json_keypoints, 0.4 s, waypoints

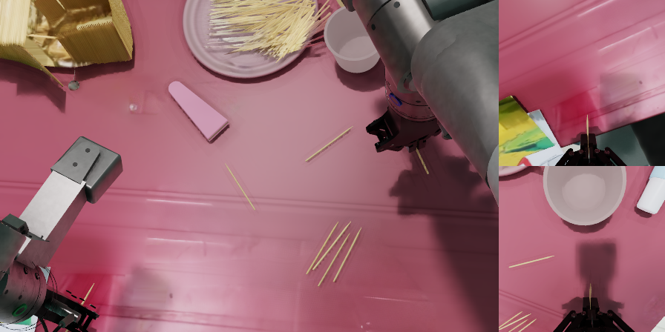R 442 -217 34, 0 0 -100, 40 -92 -1, 1. L 258 121 35, 0 0 -100, -42 -91 0, 1. Camera 148 -203 862, 30 17 -94, 6 -98 -17
{"right": {"points": [442.8, -217.1, 154.1, 438.2, -207.1, 34.2, 446.4, -226.1, 34.1]}, "left": {"points": [258.4, 121.0, 155.0, 253.7, 111.9, 35.0, 262.5, 130.7, 35.0]}}

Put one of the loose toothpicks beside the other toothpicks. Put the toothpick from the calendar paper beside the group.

{"right": {"points": [405.5, -176.3, 158.5, 404.3, -166.4, 38.5, 405.3, -186.4, 38.5]}, "left": {"points": [258.7, 120.6, 155.5, 254.3, 111.6, 35.5, 262.7, 129.8, 35.5]}}
